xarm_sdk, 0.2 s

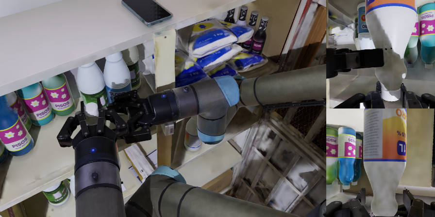R 442 337 204, 27 96 -7, -96 28 0, 65. L 452 350 261, 95 -32 -4, 32 95 1, 30. Camera 20 443 712, 57 -36 -74, -54 -84 0
right.set_servo_cartesian([441.8, 336.7, 204.2, 176.7, 86.0, -109.2])
right.set_gripper_position(635)
left.set_servo_cartesian([452.1, 349.9, 260.9, 171.4, 87.4, 152.8])
left.set_gripper_position(294)

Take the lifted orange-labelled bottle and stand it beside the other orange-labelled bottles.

right.set_servo_cartesian([442.7, 339.8, 204.1, 175.5, 86.0, -110.4])
right.set_gripper_position(639)
left.set_servo_cartesian([451.7, 346.7, 258.4, 179.2, 86.7, 161.1])
left.set_gripper_position(0)
